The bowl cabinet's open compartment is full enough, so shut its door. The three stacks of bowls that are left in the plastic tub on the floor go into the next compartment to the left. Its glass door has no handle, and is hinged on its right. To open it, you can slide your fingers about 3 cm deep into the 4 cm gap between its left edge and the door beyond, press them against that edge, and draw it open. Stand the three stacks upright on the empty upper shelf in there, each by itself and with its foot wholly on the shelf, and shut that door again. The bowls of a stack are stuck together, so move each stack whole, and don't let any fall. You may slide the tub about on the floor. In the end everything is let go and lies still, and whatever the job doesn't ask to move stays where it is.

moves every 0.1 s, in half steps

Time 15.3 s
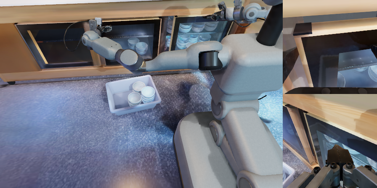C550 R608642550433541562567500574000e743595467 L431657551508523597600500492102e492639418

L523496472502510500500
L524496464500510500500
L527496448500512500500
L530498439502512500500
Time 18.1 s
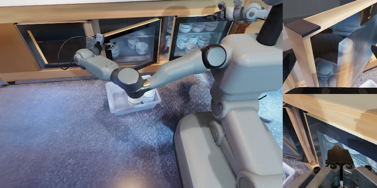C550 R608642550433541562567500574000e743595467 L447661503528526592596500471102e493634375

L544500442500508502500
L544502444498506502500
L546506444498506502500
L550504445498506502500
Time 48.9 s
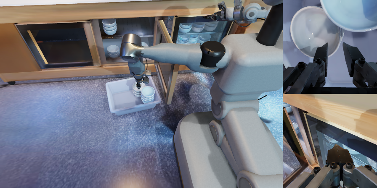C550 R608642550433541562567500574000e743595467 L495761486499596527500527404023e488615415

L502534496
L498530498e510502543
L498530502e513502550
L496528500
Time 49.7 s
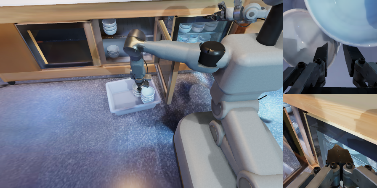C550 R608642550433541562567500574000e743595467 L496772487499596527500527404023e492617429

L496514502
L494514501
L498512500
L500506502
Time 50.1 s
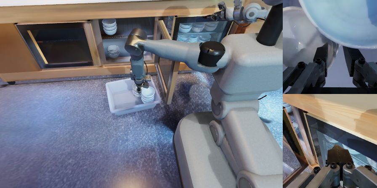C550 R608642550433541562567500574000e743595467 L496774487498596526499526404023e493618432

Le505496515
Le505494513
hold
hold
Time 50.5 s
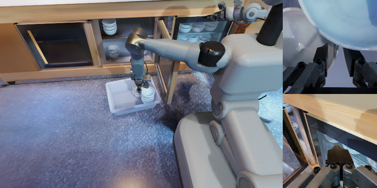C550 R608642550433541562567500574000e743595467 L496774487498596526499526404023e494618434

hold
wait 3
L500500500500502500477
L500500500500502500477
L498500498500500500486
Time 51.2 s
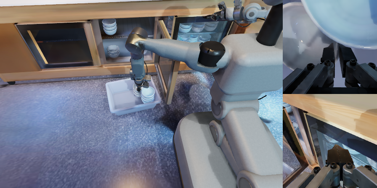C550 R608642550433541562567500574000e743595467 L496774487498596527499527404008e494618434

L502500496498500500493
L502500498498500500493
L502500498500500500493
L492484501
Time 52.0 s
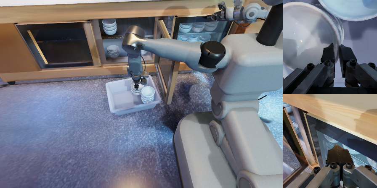C550 R608642550433541562567500574000e743595467 L491761485498597524499524403008e490611422

L506378519
L510374521
L512372525506500497493
L506372539512500497493
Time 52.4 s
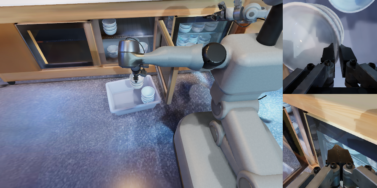C550 R608642550433541562567500574000e743595467 L490738484498597523499523403008e487613396

L505372555516498498493
L494372578524496500493
L483378587530496503493e514552465
L477392586532494501493e510538479
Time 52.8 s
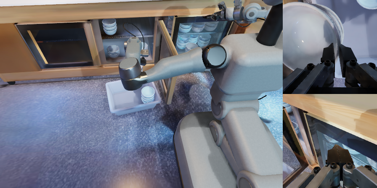C550 R608642550433541562567500574000e743595467 L488717495497593536502536407008e490626382

L477398590532494501493
L472396594534494503493
L469396591534494503493
L469396587532494503493
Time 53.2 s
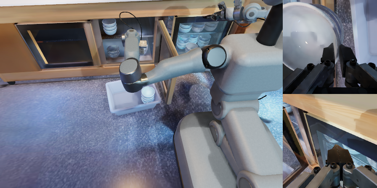C550 R608642550433541562567500574000e743595467 L483699511494584554505554416008e490628382

L469396587532494503493
L469394589532494503493
L469396585532492501493
L473414570526494503493
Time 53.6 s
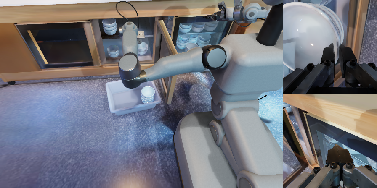C550 R608642550433541562567500574000e743595467 L478682527491572569508570429008e489626385

L479434552520496502493
L489460529512498501493
L494476516506498503493
L499484510
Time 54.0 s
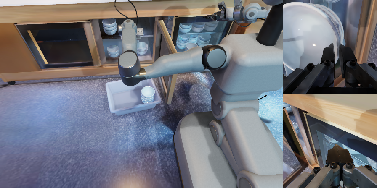C550 R608642550433541562567500574000e743595467 L476678531489568572509573432008e488624387

L501482510
L501480510
L501480508
L499482508
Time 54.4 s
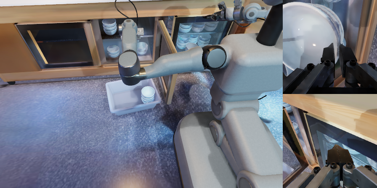C550 R608642550433541562567500574000e743595467 L476677531489568572509573432008e488623387

L499486508
L499486506
L497486506
L497488506
L497486506
L499486506
L499486506
L497486506
L497486506
L499486506
L495486526
L494486544
L486486559
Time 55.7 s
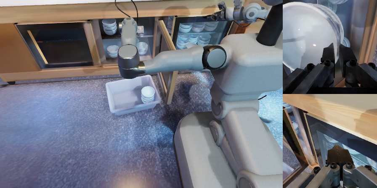C550 R608642550433541562567500574000e743595467 L476675537490567573509574433008e487615393

L483494565
L481494566
L479494566
L479496566
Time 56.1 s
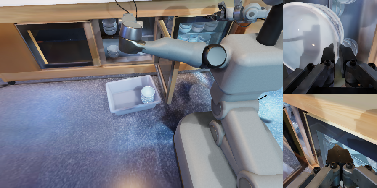C550 R608642550433541562567500574000e743595467 L475675550490568573509574433008e489598409

L482492562
L485490545
L488494537
L488496537
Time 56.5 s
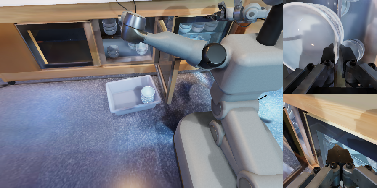C550 R608642550433541562567500574000e743595467 L473676558489568572508573432008e491593420

L492494537
L491492531
L491492525
L494490519
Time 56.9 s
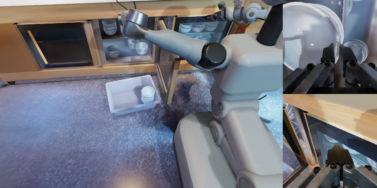C550 R608642550433541562567500574000e743595467 L472677562489568572508573432008e493592425

L496490518
L496494518
L496498518
L494498519
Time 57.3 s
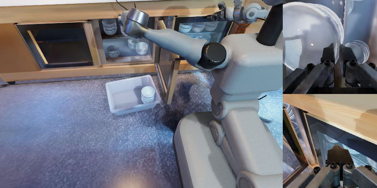C550 R608642550433541562567500574000e743595467 L472679564489568573508573433008e494593428

L496494516
L497492510
L497490506
L497490506
L497490506
L497490506
L497490506
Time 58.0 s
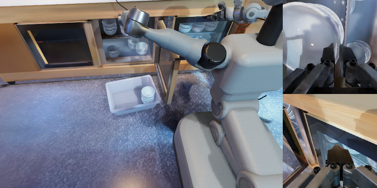C550 R608642550433541562567500574000e743595467 L472679565489568573508574433008e494593429

L498492504
L500494504
L500496502
L500496502
L500496502
L500496502
L500496502
L500496502
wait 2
L499490510508502501517
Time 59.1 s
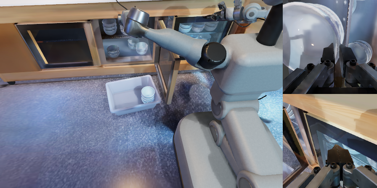C550 R608642550433541562567500574000e743595467 L471677566489566574508575435009e494593429

L498482518514502501517
L498482520520500502513
L498488518524500502500
L498486522526500503500
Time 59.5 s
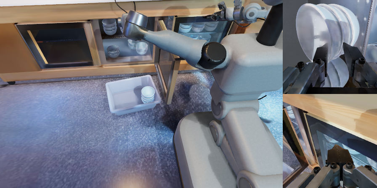C550 R608642550433541562567500574000e743595467 L471671571488552584506585448023e493595427

L499486526526500503500
L500494520516500502500
L501500512508500501500
L501502512506500501500
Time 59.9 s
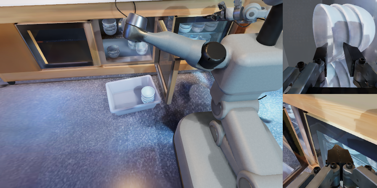C550 R608642550433541562567500574000e743595467 L470669575487541590505591459023e493598427

L501502512504500500500
L501502512504500500500
L499504506
L500506502
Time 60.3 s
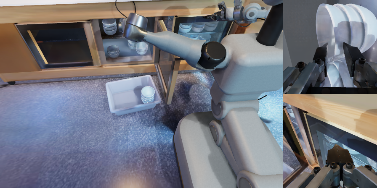C550 R608642550433541562567500574000e743595467 L470668577487538591504592462023e493598428

L500506500
L500506498
L502506498
L502506498
L502506498
L502508498
L502506498
L500506498
L502506498
L502506498
L502506498
L504498482
L506488464
L507486446
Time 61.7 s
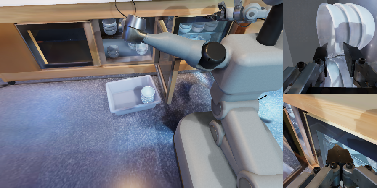C550 R608642550433541562567500574000e743595467 L470666573486538591504592462023e491599423

L512494437
L515506429
L520522426
L520532426492502497500
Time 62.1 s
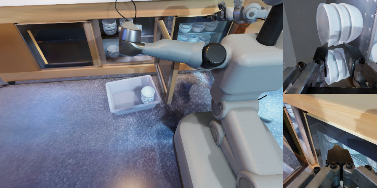C550 R608642550433541562567500574000e743595467 L471664560486538592504593462023e488604407

L523534428490502497500
L527538432488504499500
L531544435486504499500
L530548439484504498500
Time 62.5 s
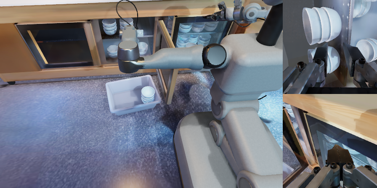C550 R608642550433541562567500574000e743595467 L475670547488545589504589455023e487614393

L534548443484506498500
L534550443482506498500
L534552443482504498500
L534550443482506498500
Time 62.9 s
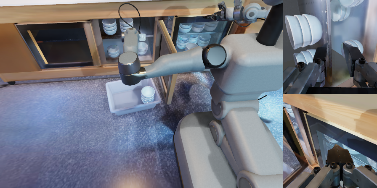C550 R608642550433541562567500574000e743595467 L480677536490554584503584446023e488622385

L534554441482506500500
L530554441480504500500
L534556439480504498500
L532552441482506500500
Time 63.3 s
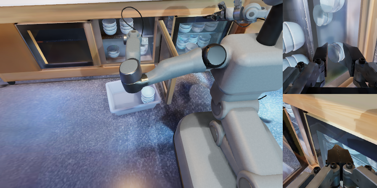C550 R608642550433541562567500574000e743595467 L485685526492563577501578437023e490628379

L532556439480506500500
L532554439480506498500
L532554439480506498500
L531556437480504500500
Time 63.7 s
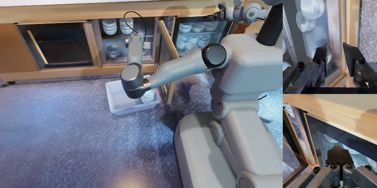C550 R608642550433541562567500574000e743595467 L490694515495572570499570428023e492631374

L532554437480504500500
L532554437480506500500
L531554437480506500500
L532554437480506500500
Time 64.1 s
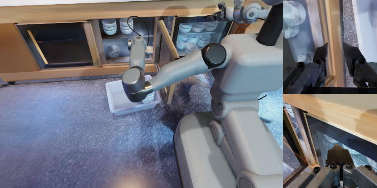C550 R608642550433541562567500574000e743595467 L495702505496579561497561421023e494632370

L533554435480506500500
L533554435480504498500
L531554435480504498500
L531552435480506500500
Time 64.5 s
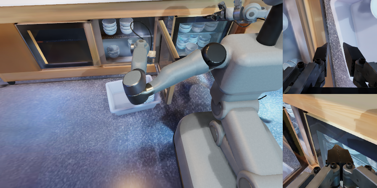C550 R608642550433541562567500574000e743595467 L500710494498586552495552414023e495632367

L533554433480506500500
L533554433480506500500
L533554431478504500500
L531554431478504498500
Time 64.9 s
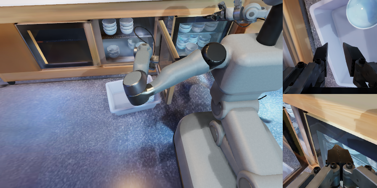C550 R608642550433541562567500574000e743595467 L505718484499591541493541409023e495631366

L531554433480506498500
L529558435480506500500
L531560435482504500500
L526564438484504500500
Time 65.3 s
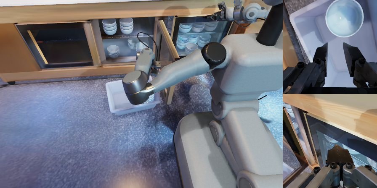C550 R608642550433541562567500574000e743595467 L510727474500595532490532406023e495630366

L524566442484504498500
L514546457488502499500
L507544469492502499500
L505548474
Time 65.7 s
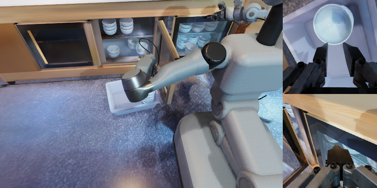C550 R608642550433541562567500574000e743595467 L512735470501596529489529405023e494628368

L505550468494500499500
L505538472
L504532476
L502528480e493488513
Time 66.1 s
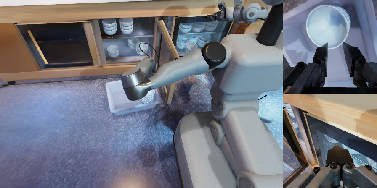C550 R608642550433541562567500574000e743595467 L512741468501596529489529405023e493627369

L502526480e493488513
L504526476494502499500
L504528476
L504526478
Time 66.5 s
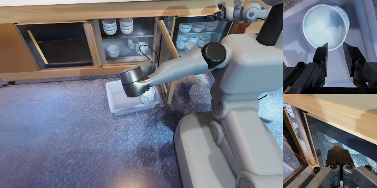C550 R608642550433541562567500574000e743595467 L512744468501596528489528405023e492626372

L504524478
L504518480
L504512482
L504508484
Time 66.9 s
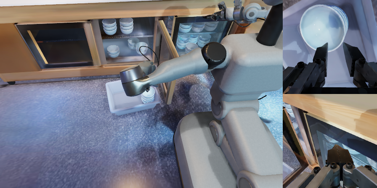C550 R608642550433541562567500574000e743595467 L512746467501596528489528405023e492626373

L504508484
L504508484
L504508482
L504508482
L503508486
L505506488
L505506488
L503506488
L503506488
L503506490
L505506490
L503506488
L503506488
L503506488
L503506488
L503506488
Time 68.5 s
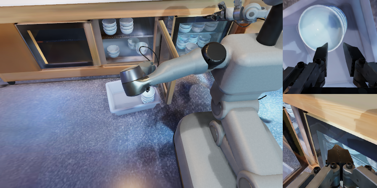C550 R608642550433541562567500574000e743595467 L512746466501596527489527404023e492626373

L505522488
L505536488
L503552488
L503558488
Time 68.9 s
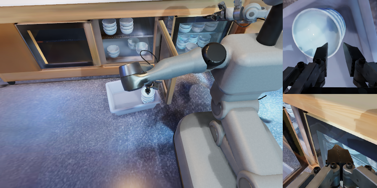C550 R608642550433541562567500574000e743595467 L514753465502596527489527405023e490625378

L499540486
L499532492
L500534500
L500534498
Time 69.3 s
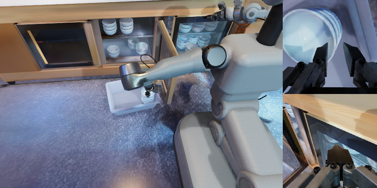C550 R608642550433541562567500574000e743595467 L514760464501596527488527404023e490628381

L500526498
L500520500
L500518500
L500518500
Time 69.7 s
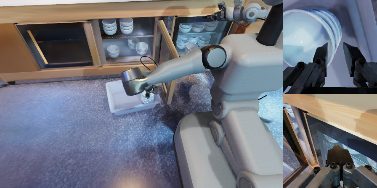C550 R608642550433541562567500574000e743595467 L514764465502596527489527404023e492634379

L500518500
L500518498
L500516498
L500512496
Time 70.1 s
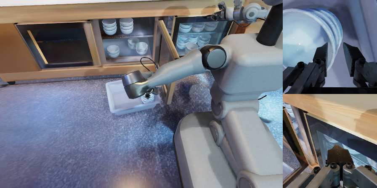C550 R608642550433541562567500574000e743595467 L514767466501596527489527404023e493638379

L501506494
L501504494
L501504494
L501504494
L501504494
L501504494
L501502494
L500502496
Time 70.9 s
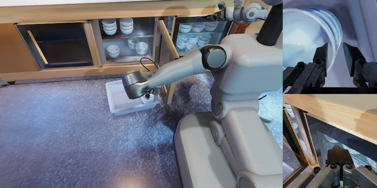C550 R608642550433541562567500574000e743595467 L514767465501596527489527404023e493638379

hold
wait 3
L500500498500500500476
L500500498500500500476
L500500498500500500486
